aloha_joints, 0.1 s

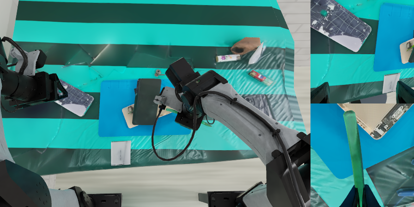R joints 32 96 64 -56 1 -33, 254 -77 67, 4 0 -100, 90 -42 4, 7. L joints 22 93 83 -79 18 17, 288 295 169, 13 -27 -95, 8 -95 29, 70. Camera 53 27 814, 31 -1 -95, -2 -100 0
[0.392, 1.629, 1.445, -1.373, 0.310, 0.289, 0.71, 0.555, 1.684, 1.123, -0.976, 0.020, -0.579, 0.07]

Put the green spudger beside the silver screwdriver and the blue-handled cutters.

[0.392, 1.629, 1.445, -1.373, 0.310, 0.289, 0.72, 0.442, 1.603, 1.058, -0.998, 0.010, -0.541, 0.00]
